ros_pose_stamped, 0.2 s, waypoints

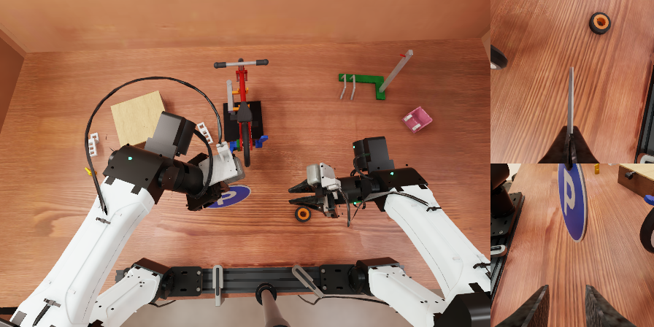R 188 -77 161, -2 93 -37, 99 -5 -15, 26. L 201 81 190, 1 -56 -83, -95 -26 16, 3. Camera 60 23 786, 32 2 -95, -1 -100 -2
right_pose: {position: {x: 0.1879, y: -0.0768, z: 0.1611}, orientation: {x: -0.628, y: -0.541, z: -0.358, w: 0.430}}
right_gripper: {position: 0.0259}
left_pose: {position: {x: 0.2013, y: 0.0808, z: 0.1899}, orientation: {x: 0.772, y: -0.564, z: 0.179, w: 0.233}}
left_gripper: {position: 0.0030}

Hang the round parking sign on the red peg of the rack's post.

right_gripper: {position: 0.0258}
left_pose: {position: {x: 0.1951, y: 0.0330, z: 0.1772}, orientation: {x: 0.673, y: -0.661, z: 0.167, w: 0.286}}
left_gripper: {position: 0.0000}
